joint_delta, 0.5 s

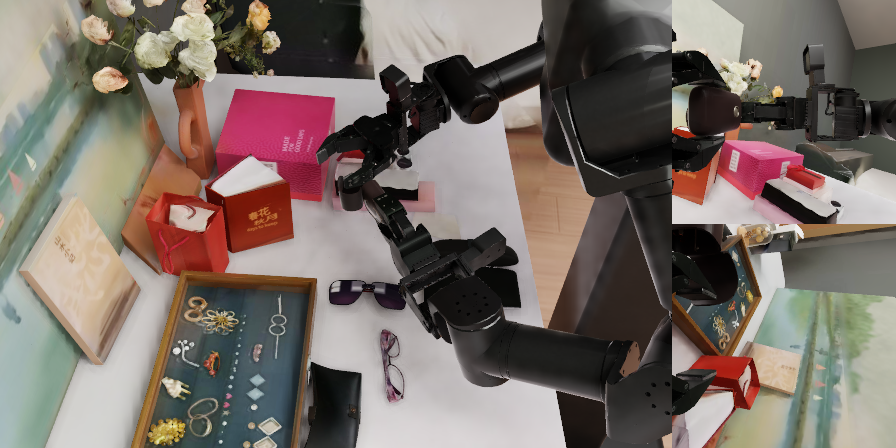R joints 25 -31 21 -111 -12 -5 17, 359 -70 214, 68 71 -18, 72 -69 3, 70. L joints 31 25 -16 -105 -80 -34 22, 262 12 211, 57 -82 7, -10 -15 -98, 49. Camera 216 835 1035, 10 -68 -72, -99 -15 0

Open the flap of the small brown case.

R520483488490491485508499 L500500500500500500500457
